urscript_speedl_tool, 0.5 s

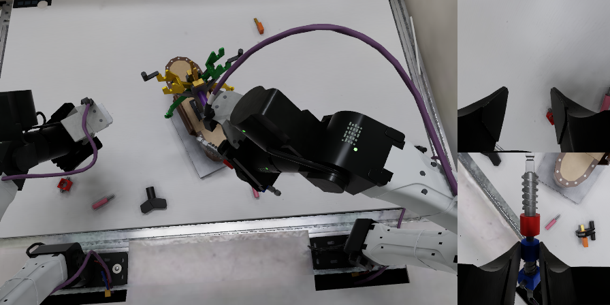R 19 578 175, -53 81 25, 55 10 83, 21. L -331 690 272, 27 80 53, 57 32 -76, 54. Camera 804, -1 94 33, 100 1 0

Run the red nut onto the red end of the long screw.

speedl(in_tool([0.000, 0.000, 0.000, 0.00, 0.00, 0.00]), a=5) # right
rq_move(255) # right
speedl(in_tool([-0.129, 0.003, -0.035, -0.02, -0.44, -0.82]), a=5) # left
rq_move(95) # left
